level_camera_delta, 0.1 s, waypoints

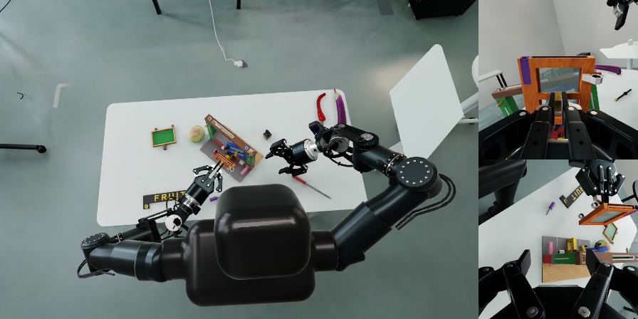R 116 949 297, -66 75 -7, -64 -51 57, 75. L -80 987 306, 57 9 82, 78 25 -57, 11. Camera 1214, -1 95 31, 100 1 0

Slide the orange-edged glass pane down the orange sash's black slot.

R522526523509507482501 L475524532489484492489
